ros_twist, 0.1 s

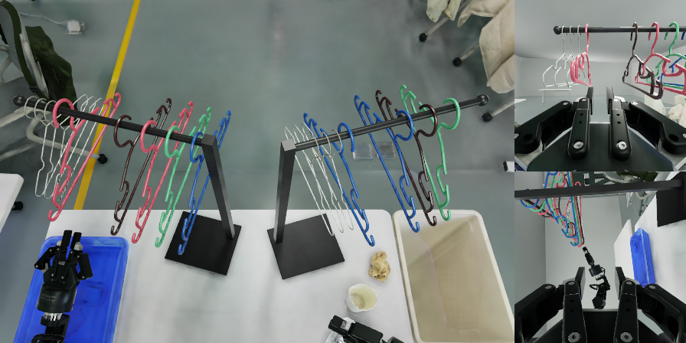R 259 -186 335, 48 88 -5, -8 -1 -100, 39. L 429 419 405, 91 -18 37, -20 -98 1, 21. Camera 159 -25 1223, 48 2 -88, 2 -100 -1

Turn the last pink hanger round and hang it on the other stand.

right_twist: {linear: {x: 0.000, y: 0.000, z: 0.000}, angular: {x: 0.00, y: 0.00, z: 0.00}}
right_gripper: {position: 0.040}
left_twist: {linear: {x: 0.012, y: 0.059, z: 0.015}, angular: {x: 0.07, y: 0.11, z: -0.01}}
left_gripper: {position: 0.022}
